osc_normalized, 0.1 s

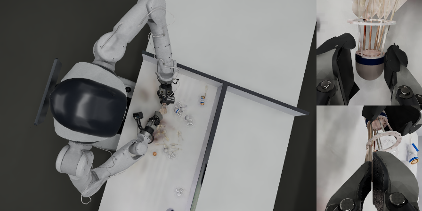R 271 68 73, 22 92 -33, 54 17 82, 0. L 286 143 61, 17 -70 -69, -97 -26 3, 24. Camera 298 -16 1462, -3 9 -100, 96 27 0

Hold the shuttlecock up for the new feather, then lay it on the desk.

[0.004, -0.006, 0.000, 0.000, 0.000, 0.000, 1.00, 0.000, 0.004, -0.002, 0.000, 0.000, 0.000, 0.71]
